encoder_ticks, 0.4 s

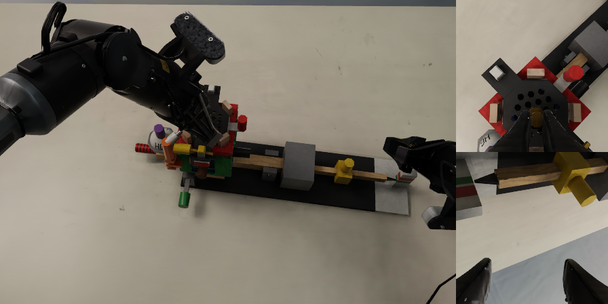R joints -20 78 -22 85 36 94, 291 -271 119, 66 35 -66, -5 91 42, 59. L joints -31 92 -74 -16 50 29, 317 52 199, 27 -40 -88, -79 -61 3, 10. Camera -4 23 705, 44 -2 -90, -1 -100 1
1821,2930,1799,3016,2458,3114,59,1693,3095,1208,1867,2620,2377,10

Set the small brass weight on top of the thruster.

1821,2930,1799,3016,2458,3114,60,1690,3097,1223,1861,2595,2385,0
